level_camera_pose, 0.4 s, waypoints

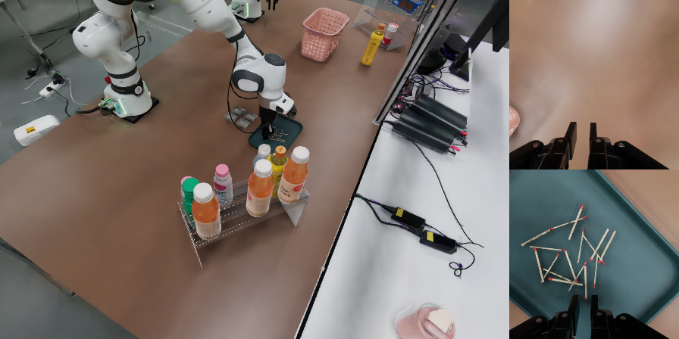R 100 858 811, 0 100 0, 23 0 -97, 16. L 117 592 1380, 0 100 -8, -99 -1 -13, 18. Camera 884, 5 81 59, 100 -6 0
R525714453500600500523500403016 L529648595500600492401499487018

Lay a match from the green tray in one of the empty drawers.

R525717453500600500523500403016
